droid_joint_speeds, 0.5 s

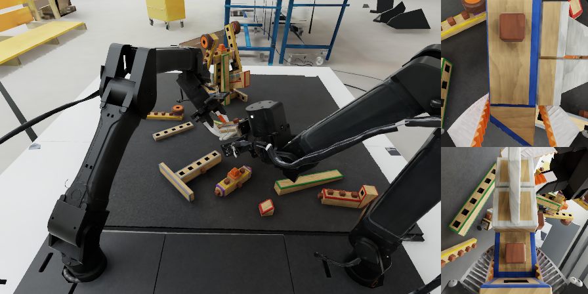R joints 51 87 30 33 35 -97, 331 -67 170, 93 16 -33, 25 40 88, 31. L joints -20 142 127 -82 44 102, 386 8 128, -34 -62 -71, -86 51 -2, 42. Camera -218 11 557, 77 0 -64, 1 -100 1

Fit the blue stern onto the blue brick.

[0.02, -0.02, 0.00, -0.05, -0.04, 0.02, 0.78, 0.08, -0.14, -0.14, 0.01, 0.00, -0.03, 0.30]
